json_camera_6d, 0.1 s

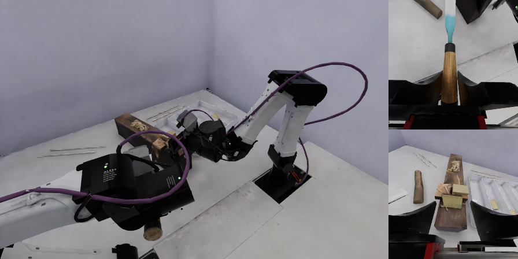R -70 45 773, -78 -29 56, 60 -59 54, 86. L -106 187 523, -9 12 99, 96 -24 11, 33. Camera 633, 0 -80 -60
{"right": {"position": [-0.070, 0.045, 0.773], "rotation": [-0.170, -0.757, -0.630, 0.602, -0.586, 0.542], "gripper": 0.086}, "left": {"position": [-0.106, 0.187, 0.523], "rotation": [-0.253, -0.963, 0.095, 0.964, -0.242, 0.113], "gripper": 0.033}}

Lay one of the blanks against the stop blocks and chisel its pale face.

{"right": {"position": [-0.056, 0.048, 0.775], "rotation": [-0.317, -0.774, -0.548, 0.602, -0.611, 0.514], "gripper": 0.086}, "left": {"position": [-0.106, 0.187, 0.523], "rotation": [-0.253, -0.963, 0.095, 0.964, -0.242, 0.113], "gripper": 0.022}}
